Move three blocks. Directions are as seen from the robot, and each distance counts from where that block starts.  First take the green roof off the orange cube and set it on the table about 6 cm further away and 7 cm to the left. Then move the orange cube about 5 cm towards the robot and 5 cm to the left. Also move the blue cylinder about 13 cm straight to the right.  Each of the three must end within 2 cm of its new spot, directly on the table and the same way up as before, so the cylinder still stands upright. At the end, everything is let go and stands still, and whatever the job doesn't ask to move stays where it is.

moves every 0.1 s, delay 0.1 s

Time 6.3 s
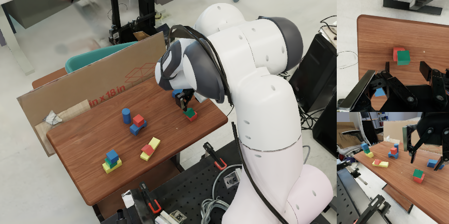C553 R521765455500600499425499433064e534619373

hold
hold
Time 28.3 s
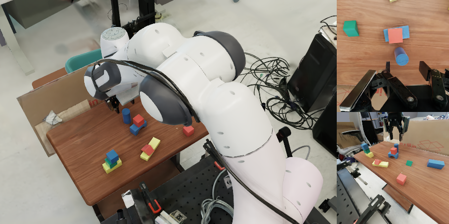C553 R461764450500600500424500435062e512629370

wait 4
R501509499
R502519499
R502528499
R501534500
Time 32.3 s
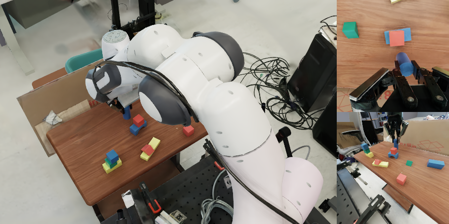C553 R462766450500600499424500435030e512630370

R498501502
R498501502
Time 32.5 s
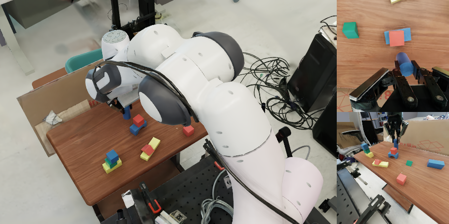C553 R462766450500600500424500435030e512630370

R499501502
R499501502
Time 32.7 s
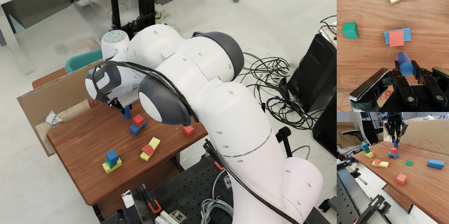C553 R462766450501600500424500435030e512630370

R499501502
R505491506
R512481510
R524480517
R534483522
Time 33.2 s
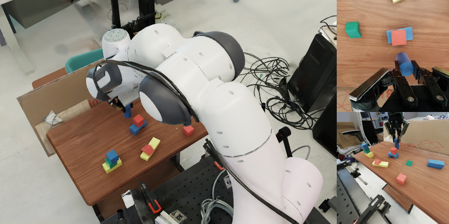C553 R463764452501600501423501436030e512629370

R537488521
R541494521
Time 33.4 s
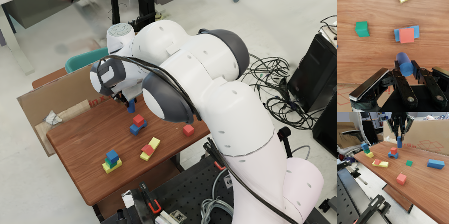C553 R467762456501600501423502437030e514628371

R542497520498498501490
R539498518498497501490
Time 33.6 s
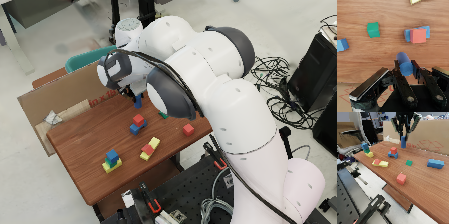C553 R474761460501600501422502437030e516628372

R536506516498497501490
R531512514498497501490
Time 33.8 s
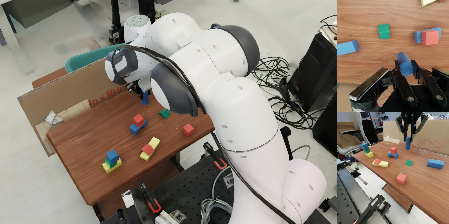C553 R480761463501600501422502437030e519628374

R525516511498497501490
R519518509499497501490
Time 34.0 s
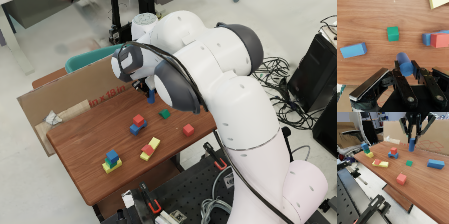C553 R485762465502600501422502437030e520628375

R510521506499497502490
R503521505500497502490
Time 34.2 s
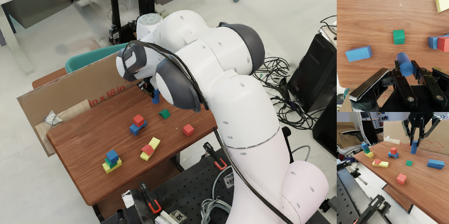C553 R489764466502600500422502437030e521629377

R498520505500498503490
R495519505500498503490
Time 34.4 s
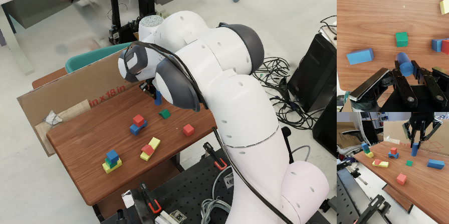C553 R490766466503600500422502437030e521630377

R494518506500498504490
R493517507501498504490
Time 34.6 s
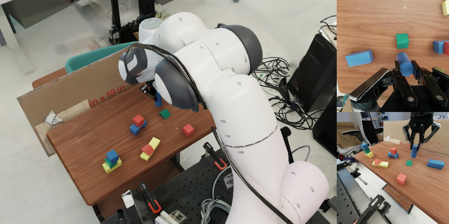C553 R490768466504600499423502437030e520631378

R494516508501498504490
R494516508500498504490
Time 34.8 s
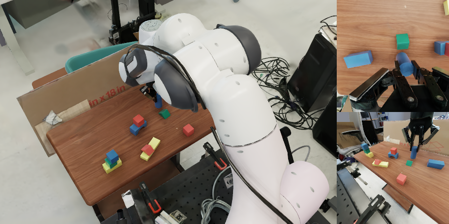C553 R490769466504600500423502437030e520632378

R493513508500498504490
R493510508500498504490
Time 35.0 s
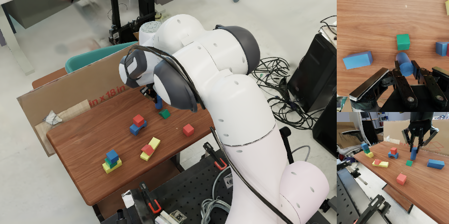C553 R491771466504600500423503437030e520633379

R493507508501498504490
R493506507501498504490
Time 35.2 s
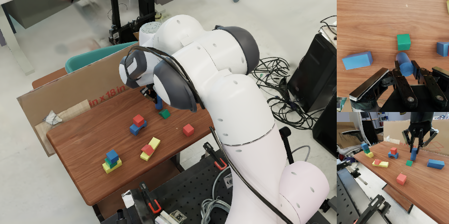C553 R491772466504600499423503436030e519633379

R493506507500498504490
R493506506500498504490
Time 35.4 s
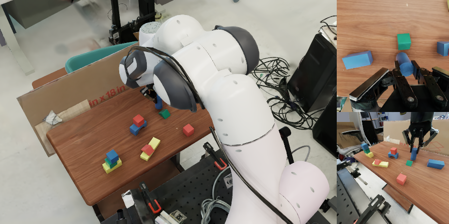C553 R490772466504600500423503436030e519633379

R495506505500499504490
R497505504
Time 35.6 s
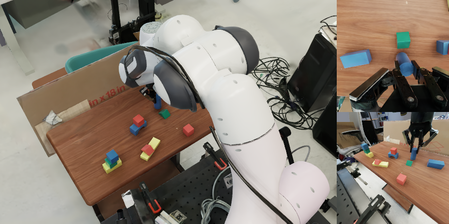C553 R490772467502600500423501436030e520634380

R498503503
hold
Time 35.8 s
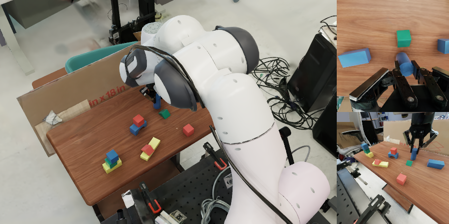C553 R489773468500600500424500436030e520635381

hold
R499498499
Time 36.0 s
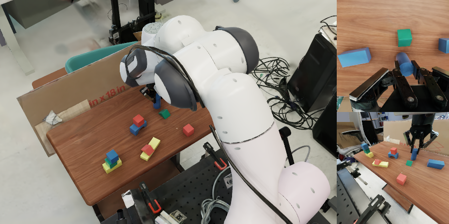C553 R489774468500600500424500435030e520635381

R500499498
R501499498
